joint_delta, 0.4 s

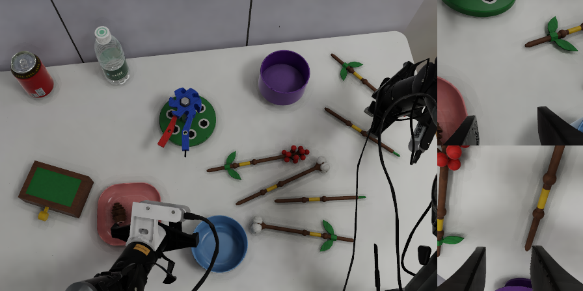R joints -15 109 -73 18 43 99, 413 -375 100, 30 13 -94, -79 59 -17, 31. L joints -60 93 -24 -59 -29 15, 237 72 86, 65 -33 -68, -26 -94 21, 43. Camera 17 -1 1018, 35 -4 -94, -12 -99 0

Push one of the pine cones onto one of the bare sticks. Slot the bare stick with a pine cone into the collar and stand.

R467515522468539541499 L485518552443436533499
